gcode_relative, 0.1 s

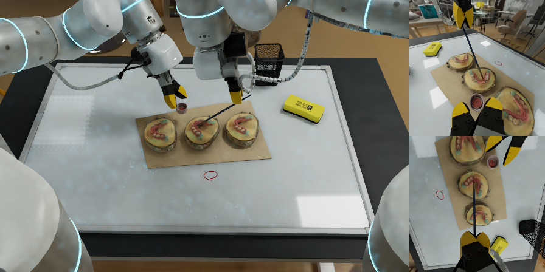R 748 -78 149, -3 -20 -98, 99 -11 -1, 3. L 814 70 74, -42 -49 -76, -76 65 0, 30. Camera 62 29 838, 64 -2 -77, -3 -100 0

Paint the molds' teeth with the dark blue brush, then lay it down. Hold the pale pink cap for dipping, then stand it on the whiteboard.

T1 G91 G1 X-0.1 Y-5.5 Z-0.3 A0.0 B0.0 C0.0 S0.0
T2 G91 G1 X0.0 Y0.0 Z0.0 A0.0 B0.0 C0.0 S0.0
